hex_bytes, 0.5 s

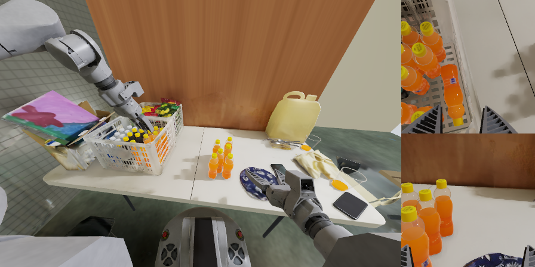R 272 416 332, -2 37 93, 100 1 2, 119. L -262 291 488, 15 91 38, 92 0 -39, 44. Base. Camera 600, 0 55 84, 100 -1 0

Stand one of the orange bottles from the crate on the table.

8008008008008008000227585807DD89E7856929F4800800800
